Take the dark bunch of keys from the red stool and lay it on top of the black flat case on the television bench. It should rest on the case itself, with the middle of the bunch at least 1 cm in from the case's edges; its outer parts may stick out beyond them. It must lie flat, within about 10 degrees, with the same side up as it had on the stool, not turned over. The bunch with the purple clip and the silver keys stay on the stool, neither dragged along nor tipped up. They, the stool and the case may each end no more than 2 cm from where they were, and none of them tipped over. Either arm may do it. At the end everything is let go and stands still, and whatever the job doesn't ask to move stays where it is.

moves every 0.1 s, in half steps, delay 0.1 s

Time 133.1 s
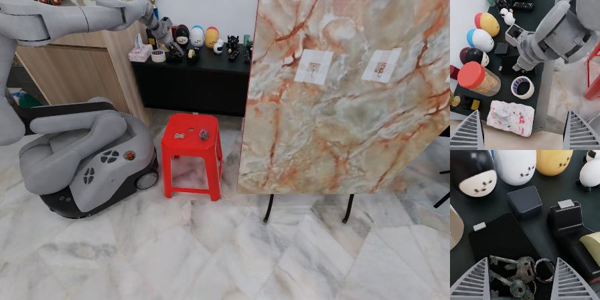C547 R424653612531579553586500449092e390577486 L364586579543584532512530405119e252507564

R499504498
hold
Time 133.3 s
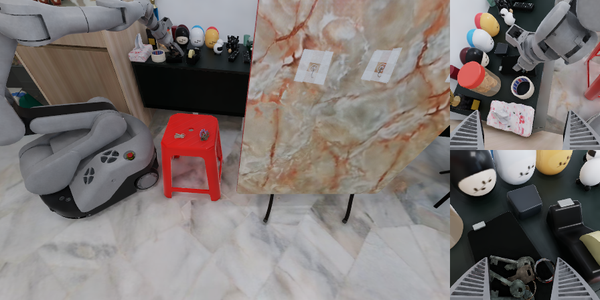C547 R424653612531579553586500449092e390577486 L364586579543584532512530405119e252507564

hold
hold
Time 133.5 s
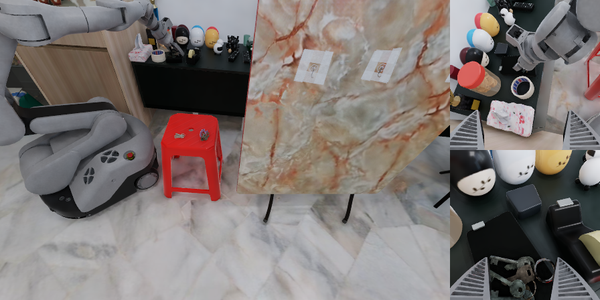C547 R424654612531579553586500449091e390577486 L364586579543584532512530405119e252507564

R500500500500498500514
R500500500500498500514
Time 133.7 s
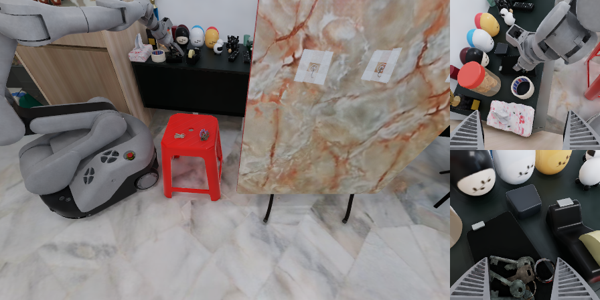C547 R424654612531579553586500449093e390577486 L364586579543584532512530405119e252507564

R499500498500498500510
hold
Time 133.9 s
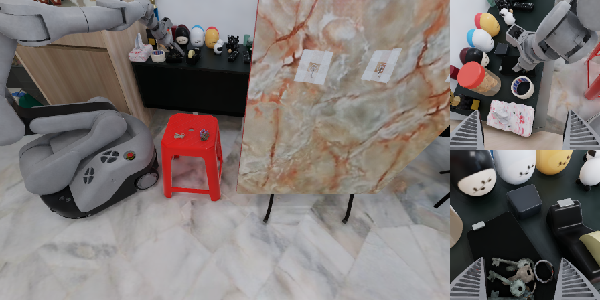C547 R424654612531579553586500450103e390577486 L364586579543584532512530405119e252507564

hold
hold
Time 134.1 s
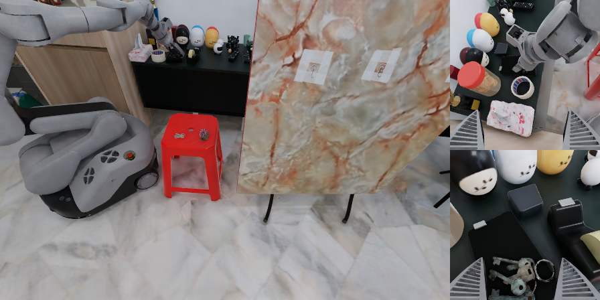C547 R424654612531579554587500450103e391577486 L364586579543584532512530405119e252507564

R502496499
R499490498
R496470493
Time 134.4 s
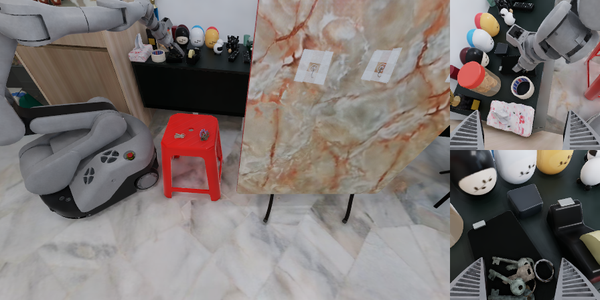C547 R424654612531579553587500450103e391577486 L364586579543584532512530405119e252507564

R493452490
R487434479
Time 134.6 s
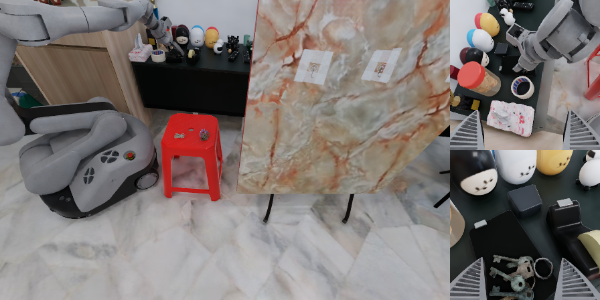C547 R423651611531579553587500450103e394576485 L364586579543584532512530405119e252507564

R484426469
R483432466
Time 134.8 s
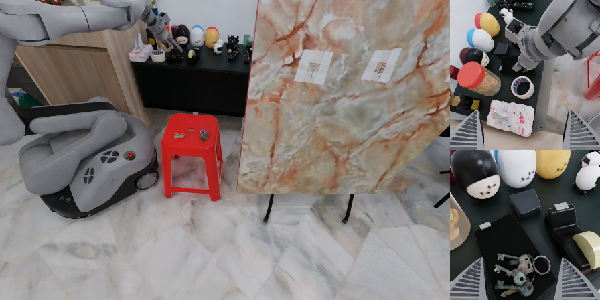C547 R421645608531579553587500450103e398574482 L364586579543584532512530405119e252507564

R485440467
R488456475
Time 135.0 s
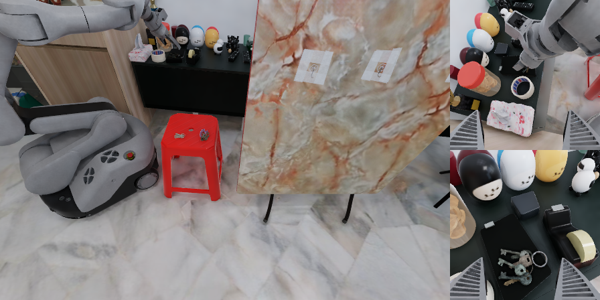C547 R419639604531579553587499451103e402573479 L364586579543584532512530405119e252507564

R493466483
R498480492
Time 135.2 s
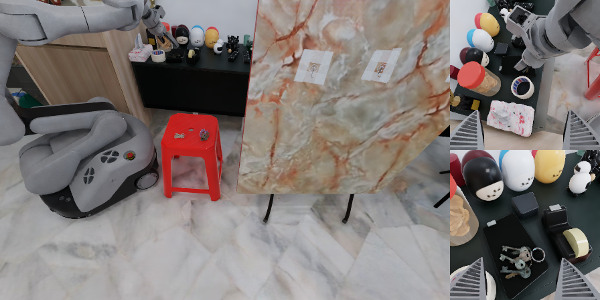C547 R418636602531579553587499451103e405572477 L364586579543584532512530405119e252507564

R501486502e509482495
R501490504e506482498
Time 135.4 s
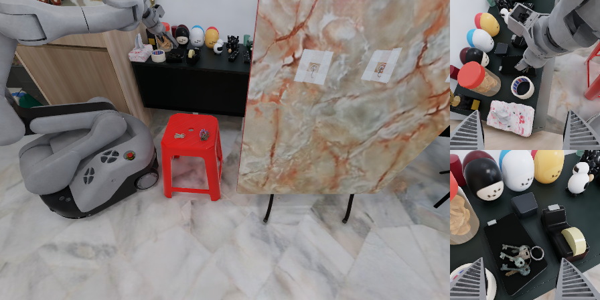C547 R418635601531579553587499451103e406572476 L364586579543584532512530405119e252507564

R502488506
R499492504
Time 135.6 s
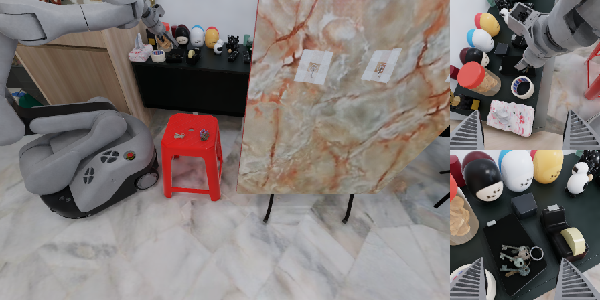C547 R418635601531579553587499450103e406570476 L364586579543584532512530405119e252507564

R497496503
R497496503
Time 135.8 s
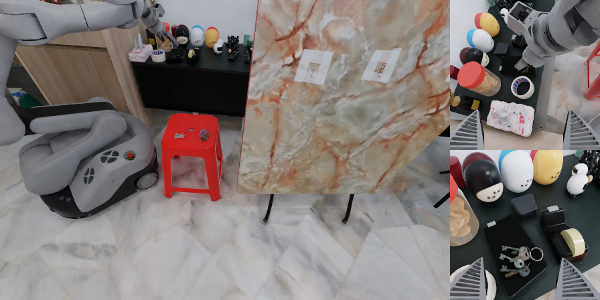C547 R418634601531579553587500450103e406570476 L364586579543584532512530405119e252507564

R499496503
hold
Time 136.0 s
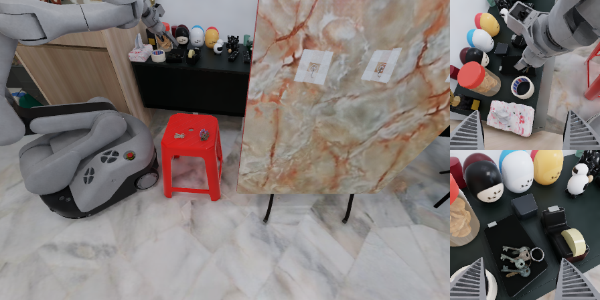C547 R418634601531579553587500450103e406570476 L364586579543584532512530405119e252507564

hold
hold
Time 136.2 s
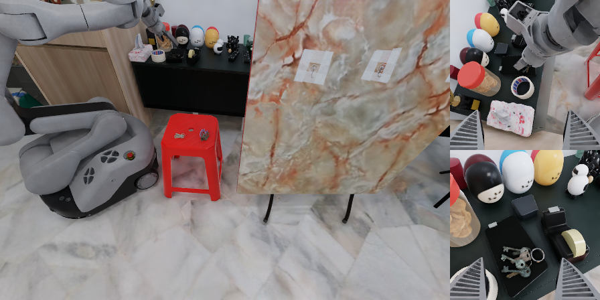C547 R418634601531579554587500450103e406570476 L364586579543584532512530405119e252507564

hold
hold
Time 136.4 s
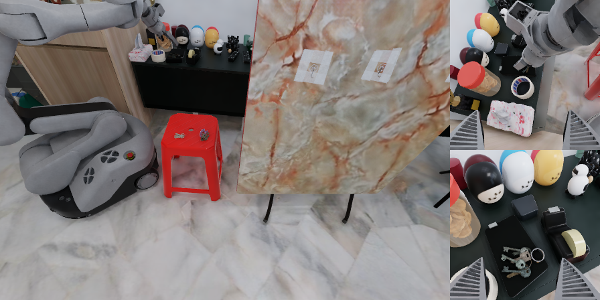C547 R418634601531579554587500450103e407570476 L364586579543584532512530405119e252507564

hold
hold
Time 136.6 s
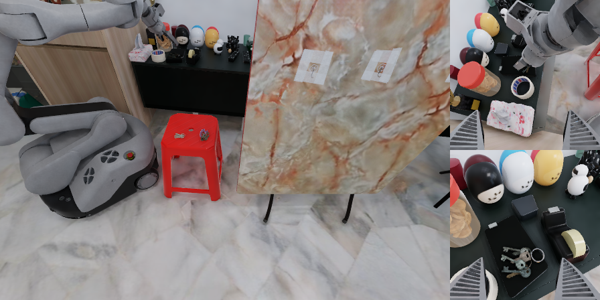C547 R418634601531579554587500450103e407570476 L364586579543584532512530405119e252507564

hold
hold
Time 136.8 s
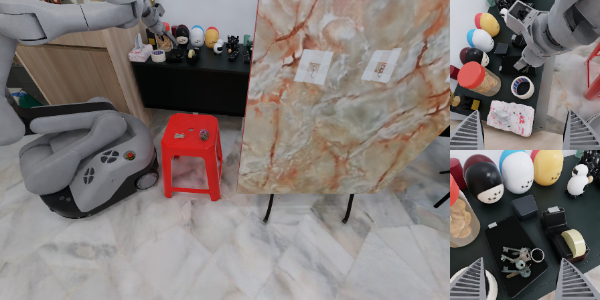C547 R418634601531579553587500450103e407570476 L364586579543584532512530405119e252507564

hold
hold
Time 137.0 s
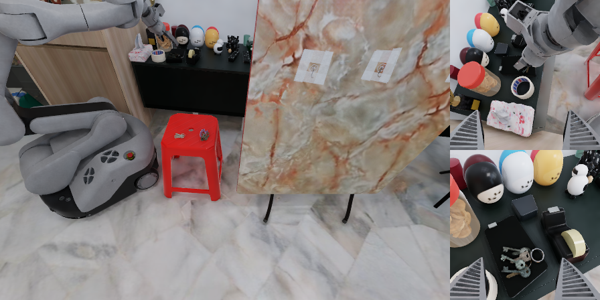C547 R418634601531579553587500450103e407570476 L364586579543584532512530405119e252507564

hold
hold
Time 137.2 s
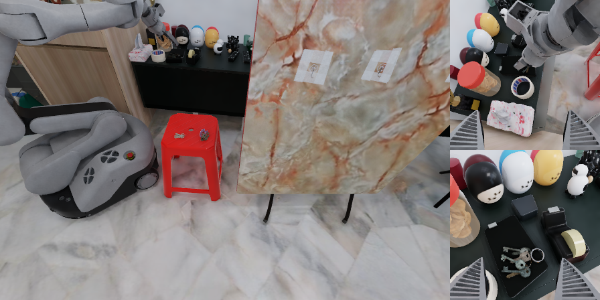C547 R418634601531579553587500450103e407570476 L364586579543584532512530405119e252507564

done
